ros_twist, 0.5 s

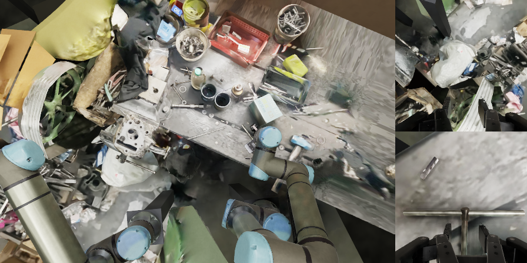R 366 -295 29, 7 -11 -99, 86 51 0, 44. L 377 567 387, 0 0 -100, -25 97 0, 44. Camera 308 -1 1229, 9 -1 -100, -10 -100 0

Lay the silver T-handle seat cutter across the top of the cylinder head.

right_twist: {linear: {x: 0.001, y: -0.001, z: -0.016}, angular: {x: 0.00, y: 0.00, z: 0.00}}
right_gripper: {position: 0.000}
left_twist: {linear: {x: 0.000, y: 0.000, z: 0.000}, angular: {x: 0.00, y: 0.00, z: 0.00}}
left_gripper: {position: 0.044}
